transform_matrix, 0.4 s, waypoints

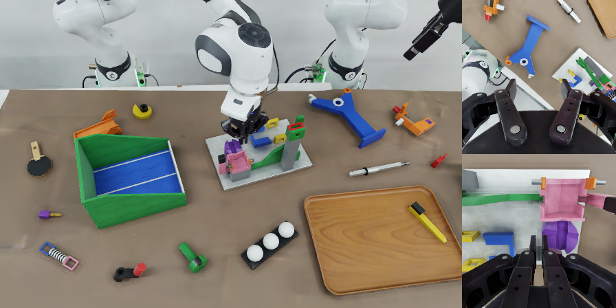R 413 22 95, 1 -2 -100, 30 -95 2, 9. L 333 421 341, -12 -28 -95, 80 -59 7, 64. Camera 1030 -45 896, -58 3 -82, 2 100 2
right matrix: 0.955 0.297 0.006 0.413 0.297 -0.955 -0.015 0.022 0.001 0.016 -1.000 0.095; gripper: 0.009
left matrix: 0.586 0.802 -0.118 0.333 0.756 -0.593 -0.275 0.421 -0.290 0.072 -0.954 0.341; gripper: 0.064

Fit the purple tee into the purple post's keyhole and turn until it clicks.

right matrix: 0.875 0.484 0.009 0.407 0.484 -0.875 -0.015 0.019 0.001 0.017 -1.000 0.094; gripper: 0.000
left matrix: 0.586 0.802 -0.117 0.333 0.756 -0.593 -0.276 0.421 -0.291 0.073 -0.954 0.341; gripper: 0.065
